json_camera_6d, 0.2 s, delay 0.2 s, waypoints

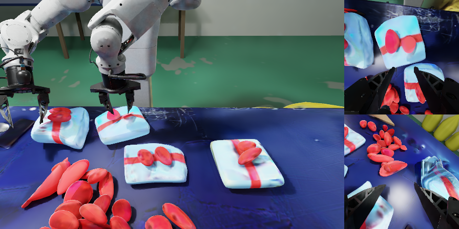R -434 24 710, 17 98 -5, -78 10 -62, 75. L -174 -11 788, -2 76 65, 99 -6 10, 52. Camera 597, 0 -81 -59
{"right": {"position": [-0.434, 0.024, 0.710], "rotation": [0.606, -0.147, -0.781, -0.776, 0.102, -0.622], "gripper": 0.075}, "left": {"position": [-0.174, -0.011, 0.788], "rotation": [-0.117, -0.648, 0.753, 0.993, -0.062, 0.101], "gripper": 0.052}}

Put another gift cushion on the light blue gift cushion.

{"right": {"position": [-0.431, 0.015, 0.720], "rotation": [0.696, -0.112, -0.709, -0.700, 0.114, -0.705], "gripper": 0.069}, "left": {"position": [-0.153, 0.009, 0.765], "rotation": [-0.108, -0.632, 0.767, 0.994, -0.051, 0.099], "gripper": 0.053}}
